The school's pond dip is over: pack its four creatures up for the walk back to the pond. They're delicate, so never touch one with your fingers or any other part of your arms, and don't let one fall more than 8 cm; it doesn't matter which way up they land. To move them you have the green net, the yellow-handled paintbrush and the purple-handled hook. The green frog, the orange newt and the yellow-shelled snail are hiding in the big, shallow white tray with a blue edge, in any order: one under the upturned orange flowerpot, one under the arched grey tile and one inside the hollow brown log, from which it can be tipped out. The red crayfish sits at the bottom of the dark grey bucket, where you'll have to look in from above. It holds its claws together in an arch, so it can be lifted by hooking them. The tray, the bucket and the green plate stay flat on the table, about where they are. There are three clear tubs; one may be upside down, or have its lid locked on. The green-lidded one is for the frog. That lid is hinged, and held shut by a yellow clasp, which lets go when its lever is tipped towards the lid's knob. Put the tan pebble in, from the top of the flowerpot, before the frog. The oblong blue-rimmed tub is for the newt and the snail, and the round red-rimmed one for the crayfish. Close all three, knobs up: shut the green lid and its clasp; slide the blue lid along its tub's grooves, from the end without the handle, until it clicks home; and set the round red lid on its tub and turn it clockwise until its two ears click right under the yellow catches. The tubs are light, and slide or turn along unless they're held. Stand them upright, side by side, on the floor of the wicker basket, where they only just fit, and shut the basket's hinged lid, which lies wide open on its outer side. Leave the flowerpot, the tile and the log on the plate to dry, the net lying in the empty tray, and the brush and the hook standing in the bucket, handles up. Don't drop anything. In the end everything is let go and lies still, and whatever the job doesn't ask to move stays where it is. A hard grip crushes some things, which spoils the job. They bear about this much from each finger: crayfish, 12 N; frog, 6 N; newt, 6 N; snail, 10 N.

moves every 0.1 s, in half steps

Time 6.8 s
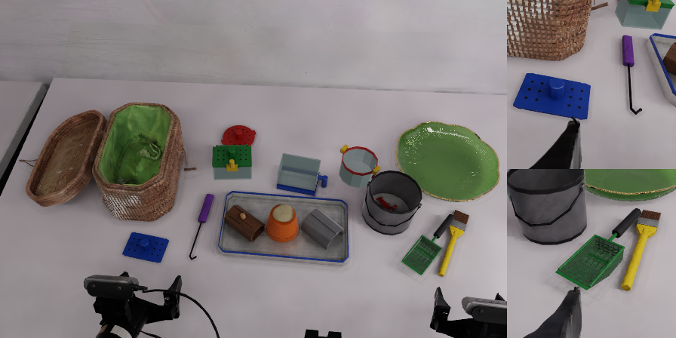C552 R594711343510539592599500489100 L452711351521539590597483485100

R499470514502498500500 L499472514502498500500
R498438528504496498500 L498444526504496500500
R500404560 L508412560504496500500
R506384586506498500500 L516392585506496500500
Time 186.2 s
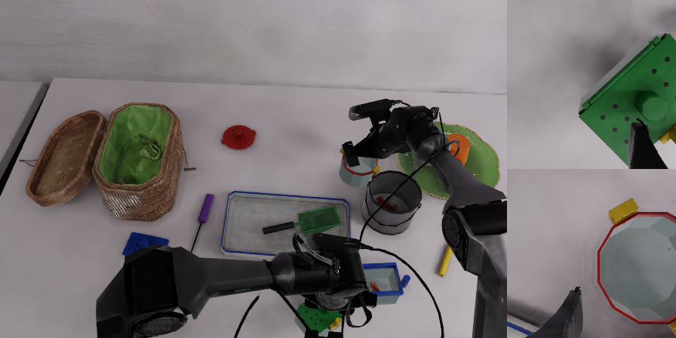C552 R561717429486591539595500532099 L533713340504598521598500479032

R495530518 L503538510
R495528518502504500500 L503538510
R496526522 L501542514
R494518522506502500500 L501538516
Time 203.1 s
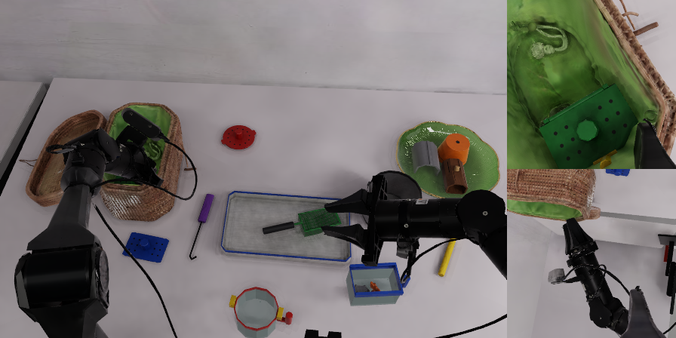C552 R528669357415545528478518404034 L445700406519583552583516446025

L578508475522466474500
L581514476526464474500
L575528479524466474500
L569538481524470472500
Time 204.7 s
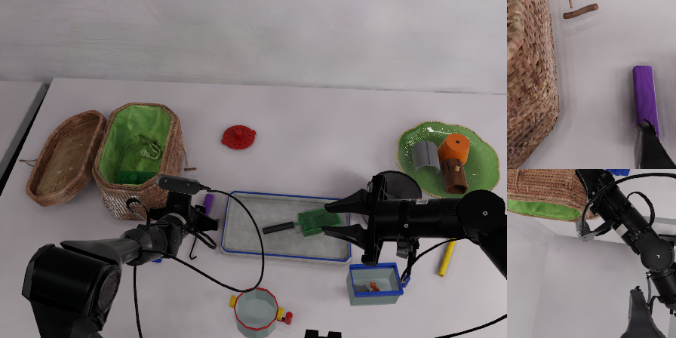C552 R528669357415545528478518404034 L467723398516566573598500478025

L508522499
L508522499
L510522499502500500500
L508516499
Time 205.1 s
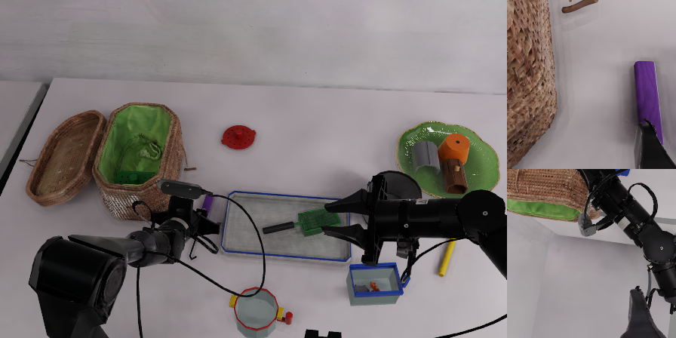C552 R528669357415545528478518404034 L468726398515565575598501479025

L508512499
L506508500
L508508497
L506508498
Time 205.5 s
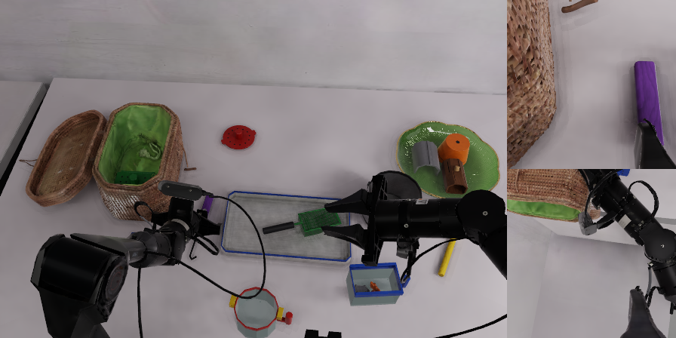C552 R528669357415545528478518404034 L468726398515564575598501479025

L506508498
L504506500
L504502500
hold
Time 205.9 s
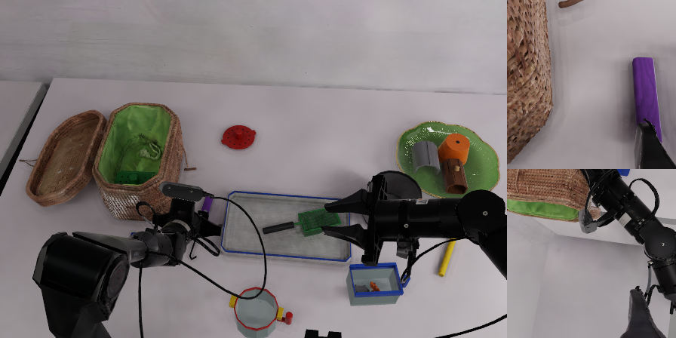C552 R528669357415545528478518404034 L468727398516565575598500479025

hold
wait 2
L503518508
L505534514
L507540516502502500500
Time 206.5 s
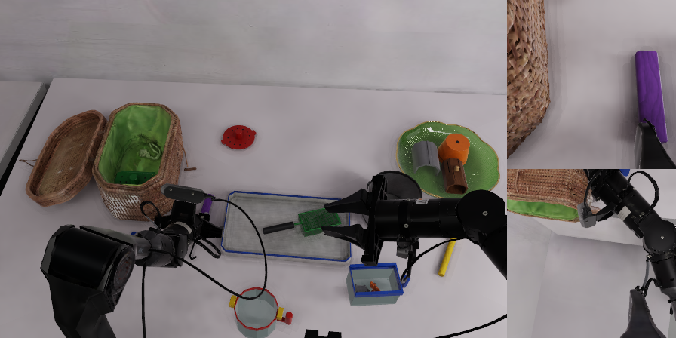C552 R528669357415545528478518404034 L469731398515565574598501479025

L507524514
L507516516
L505512518
L503512520
